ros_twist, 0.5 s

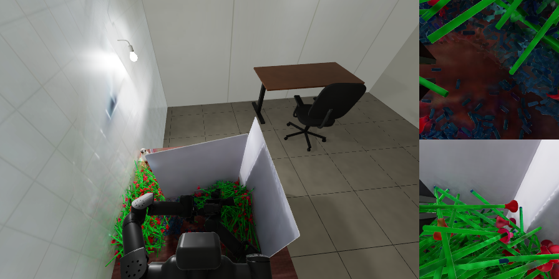R 515 -91 197, 80 -23 -56, -60 -19 -78, 12. L 365 101 42, -1 -1 -100, -100 2 1, 17. Camera -60 -59 1338, 69 3 -73, 2 -100 -2

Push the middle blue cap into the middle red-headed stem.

right_twist: {linear: {x: -0.016, y: 0.011, z: 0.024}, angular: {x: -0.01, y: 0.00, z: 0.00}}
right_gripper: {position: 0.012}
left_twist: {linear: {x: 0.000, y: -0.001, z: -0.001}, angular: {x: 0.00, y: 0.00, z: 0.00}}
left_gripper: {position: 0.017}
